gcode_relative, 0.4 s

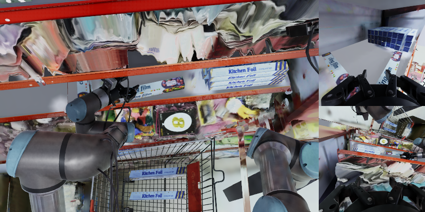R 321 -391 543, 53 -2 -85, 14 99 7, 87. L 604 21 52, 29 -79 -54, -94 -35 1, 62. Camera 58 162 1226, 32 -16 -94, -45 -89 0

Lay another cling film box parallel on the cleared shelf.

T2 G91 G1 X-9.7 Y-9.4 Z-1.5 A0.0 B-0.1 C-8.3 S62.1
